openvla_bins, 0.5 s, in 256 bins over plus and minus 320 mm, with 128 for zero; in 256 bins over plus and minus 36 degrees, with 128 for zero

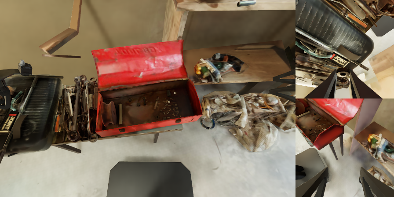R 394 -41 402, -63 -6 77, 57 -71 41, 56. L -431 14 394, -16 67 73, 70 59 -39, 22. Base. Camera 1367, 0 -50 -87

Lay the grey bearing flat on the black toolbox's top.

128 128 128 128 128 128 142 72 132 127 133 150 162 0 128 128 128
